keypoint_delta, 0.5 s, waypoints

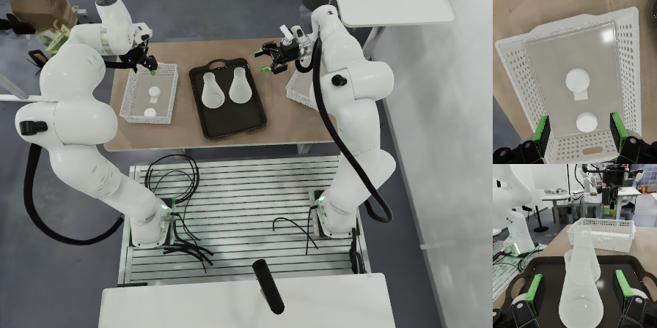R 39 948 813, -94 7 -32, -32 0 95, 76. L -445 993 803, 0 100 0, 98 0 -21, 71. Camera 1143, -1 93 36, 100 1 0

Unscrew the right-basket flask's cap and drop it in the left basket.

R501498499501499496497500504 L500500500504501499495501500
